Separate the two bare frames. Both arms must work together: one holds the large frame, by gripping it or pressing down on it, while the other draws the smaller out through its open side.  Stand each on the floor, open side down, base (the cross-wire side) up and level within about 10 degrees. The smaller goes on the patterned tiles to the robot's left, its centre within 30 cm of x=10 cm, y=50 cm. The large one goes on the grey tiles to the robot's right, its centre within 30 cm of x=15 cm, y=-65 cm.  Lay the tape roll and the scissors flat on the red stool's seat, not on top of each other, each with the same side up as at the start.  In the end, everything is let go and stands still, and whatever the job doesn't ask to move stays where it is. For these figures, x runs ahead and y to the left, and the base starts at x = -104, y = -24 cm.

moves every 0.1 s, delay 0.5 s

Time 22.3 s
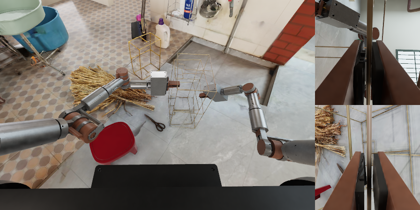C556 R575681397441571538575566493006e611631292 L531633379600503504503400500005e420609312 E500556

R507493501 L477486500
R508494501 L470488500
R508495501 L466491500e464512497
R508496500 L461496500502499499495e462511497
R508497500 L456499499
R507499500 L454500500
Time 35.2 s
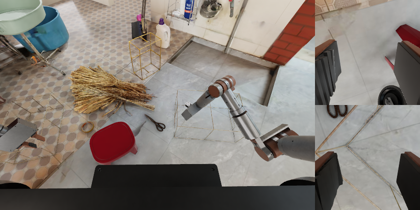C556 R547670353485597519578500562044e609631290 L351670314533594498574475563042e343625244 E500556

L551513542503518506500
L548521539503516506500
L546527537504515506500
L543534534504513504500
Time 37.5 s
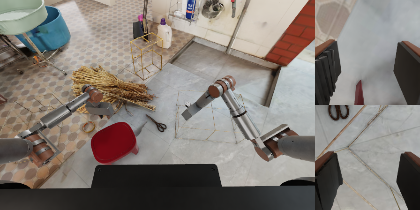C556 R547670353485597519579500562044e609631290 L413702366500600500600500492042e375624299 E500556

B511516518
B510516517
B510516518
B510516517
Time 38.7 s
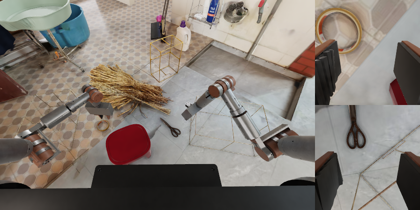C556 R547670353485597519579500562044e609631290 L413702366500600500600500492042e375624299 E500556

B511516518
B511516518
B511516518
B511516517
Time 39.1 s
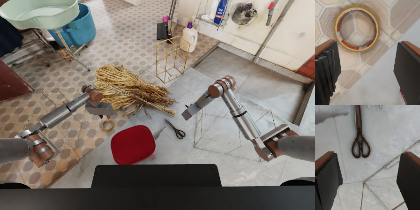C556 R547670353485597519579500562044e609631290 L413702366500600500600500492042e375624299 E500556

B508512513
B505508508
B503504504
hold
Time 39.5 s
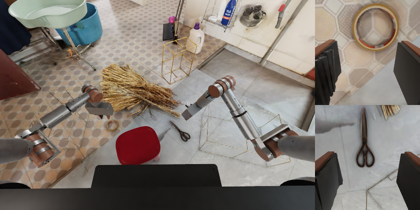C556 R547670353485597519579500562044e609631290 L413702366500600500600500492042e375624299 E500556

hold
hold
hold
R500510500 L502510500
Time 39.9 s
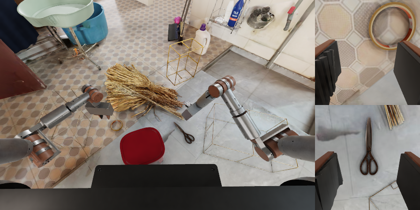C556 R547670353485597519579500562044e609631290 L413702366500600500600500492042e376624299 E500556

R500519500 L503520501
R502535499 L505536501
R502548499 L506549501
R503555497 L505541500500501500500
R503556497 L504528500
R503556497 L502513500
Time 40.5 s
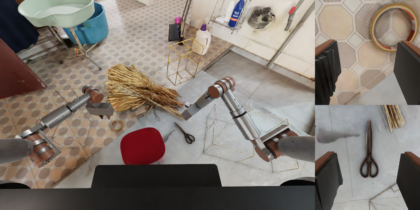C556 R547673354485597520579500562044e609632288 L413706366500600500600500492042e377624299 E500556

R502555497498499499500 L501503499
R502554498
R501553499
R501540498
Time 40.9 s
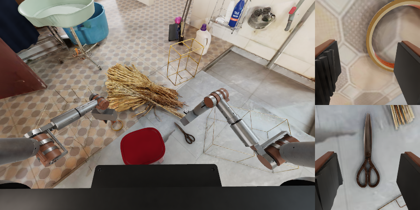C556 R548691354485597520579500562044e610634283 L415722367500600500600500491042e383625300 E500556

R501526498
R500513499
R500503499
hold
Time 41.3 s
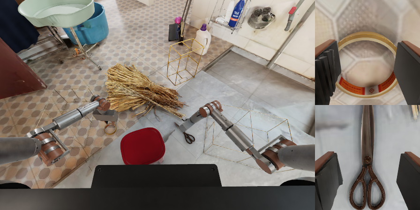C556 R549715354485597519578500563044e608635280 L415724367500600500600500491042e384625300 E500556

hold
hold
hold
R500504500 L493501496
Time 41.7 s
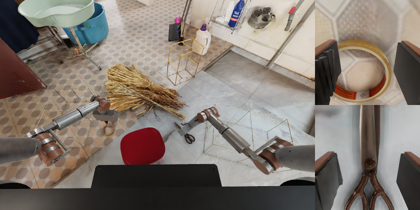C556 R549725353486597518578500563044e605635279 L415724367500600500600500491042e384625300 E500556

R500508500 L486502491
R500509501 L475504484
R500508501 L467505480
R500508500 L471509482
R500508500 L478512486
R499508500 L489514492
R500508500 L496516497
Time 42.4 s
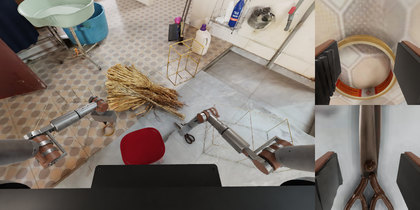C556 R549726353485597518578500563044e605635279 L412724364500600500600500491042e381626298 E500556

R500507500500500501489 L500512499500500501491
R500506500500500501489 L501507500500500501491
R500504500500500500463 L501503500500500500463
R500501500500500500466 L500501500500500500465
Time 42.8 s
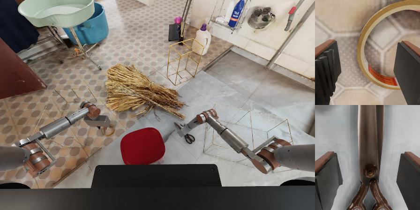C556 R549730353485597518578500563044e604635280 L401728358500600500600500491042e373628291 E500556

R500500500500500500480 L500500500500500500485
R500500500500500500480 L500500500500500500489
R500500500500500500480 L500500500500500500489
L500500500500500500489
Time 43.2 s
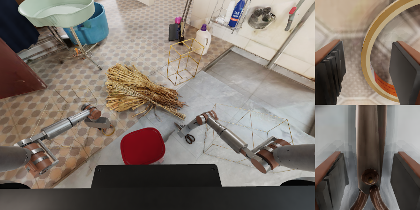C556 R549733353485597518578500563020e603635280 L401732358500600500600500491015e374628291 E500556

hold
hold
hold
hold
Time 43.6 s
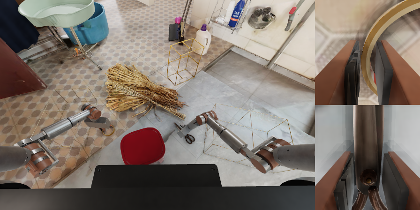C556 R549733353485597518578500563020e603635280 L401732358500600500600500491012e374628291 E500556

R499490500 L500491500
R499480500 L500481500
R491464498501496500490 L504465499
R484453494500493500490 L507453498
R478445492500492500490 L510444498
R475440492501491500490 L511439497
R469441491501488501490 L517439496
R465444489501486501490 L522441494
R455453485501481501490 L535451490
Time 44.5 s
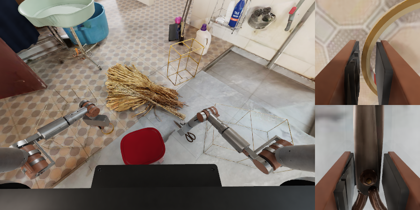C556 R547721352484597517576500566020e605635280 L402721357499600500600501491012e371628290 E500556

R447461482501476501490 L547460486
R441475478501472500490 L555477482e540509502
R438486477501470500490e459486513 L557490482e543510498
R436495476500470500490 L544498485
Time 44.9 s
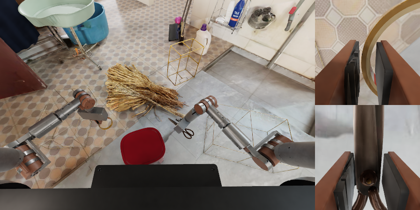C556 R536697348482597514565501576020e604633283 L408695355499600500600501491012e368628290 E500556

R435499475499470500490 L529501490
R437500475500469500490 L513501496
R437499476500469501490 L504500499
R451503481500477500490
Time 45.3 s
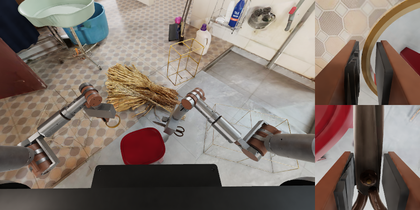C556 R513684339477597507532500595020e592628290 L427681349499600501600501491012e379629292 E500556

R464505486500484500490
R482514492500491500490
R494520497e494493504
R500517499e500496505
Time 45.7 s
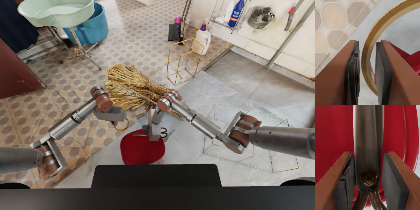C556 R487684328476597496486501599020e573620294 L438681345500600500600500490012e387631291 E500556

R501510501
R500505500
hold
hold
